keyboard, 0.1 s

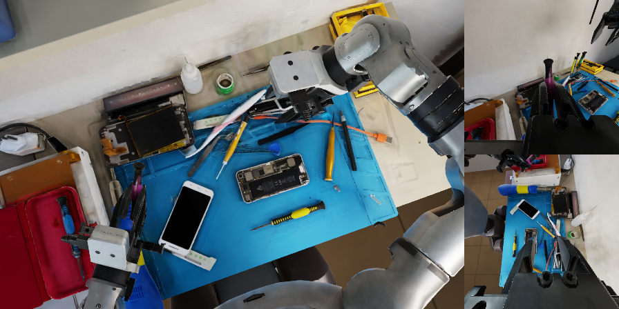R 62 656 182, -60 76 -24, -31 6 95, 35. L -137 692 67, 23 15 96, 97 3 -24, 11. Camera 867, 0 99 17, 100 0 0

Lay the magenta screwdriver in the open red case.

R> d3 f1 w4 i1 e1 l1 L> a5 s2 k1 q1 l1 x11
